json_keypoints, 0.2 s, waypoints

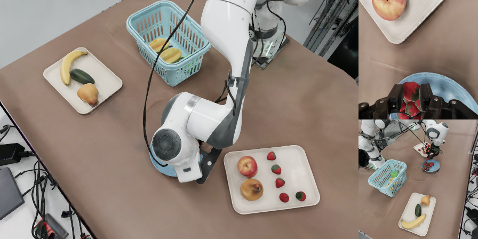R 577 212 79, -37 -4 -93, 89 27 -37, 25. Camera 839 410 966, -31 -34 -89, -74 67 0
{"arm": {"points": [621.1, 215.9, 189.9, 556.7, 205.7, 86.7, 596.3, 217.7, 70.4]}}

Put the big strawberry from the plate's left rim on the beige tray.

{"arm": {"points": [588.8, 245.8, 217.2, 540.2, 241.6, 107.1, 559.0, 243.2, 100.5]}}
